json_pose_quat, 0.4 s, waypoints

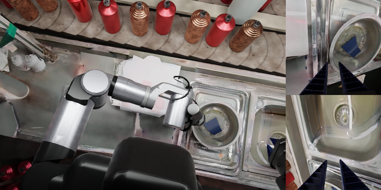R 248 -505 94, 48 -11 -87, -87 3 -49, 30. L 267 -184 89, 3 -36 -93, 13 -93 36, 27. Camera 142 1 1076, 20 4 -98, 20 -98 0
{"right": {"position": [0.248, -0.505, 0.094], "rotation": [0.143, -0.663, 0.704, -0.210], "gripper": 0.030}, "left": {"position": [0.267, -0.184, 0.089], "rotation": [0.181, 0.981, 0.066, 0.004], "gripper": 0.027}}

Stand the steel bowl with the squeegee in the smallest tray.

{"right": {"rotation": [0.143, -0.663, 0.704, -0.209]}, "left": {"position": [0.271, -0.122, 0.133], "rotation": [0.182, 0.981, 0.059, 0.012], "gripper": 0.040}}
